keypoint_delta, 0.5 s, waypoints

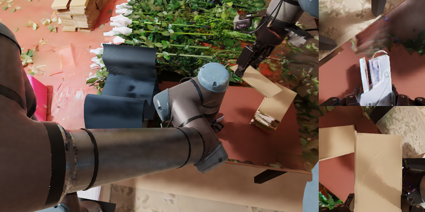R 216 521 397, -28 94 -21, -75 -35 -56, 77. L 93 718 303, 0 100 0, -70 0 71, 51. Camera 757, -8 87 48, 100 9 0

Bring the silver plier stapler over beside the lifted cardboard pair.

R500500500488495491513506510 L501510500505499494490499505
